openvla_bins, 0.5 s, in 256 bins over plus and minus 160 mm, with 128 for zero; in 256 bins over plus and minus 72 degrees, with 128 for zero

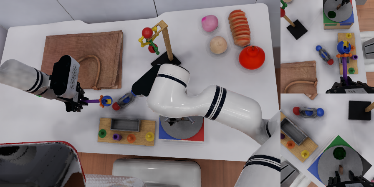R 127 69 695, 22 25 94, 75 -67 0, 27. L -178 24 698, 37 26 89, -6 97 -25, 9. Camera 831, -22 -25 -94

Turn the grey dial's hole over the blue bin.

131 131 141 128 128 128 126 128 128 128 128 128 128 0
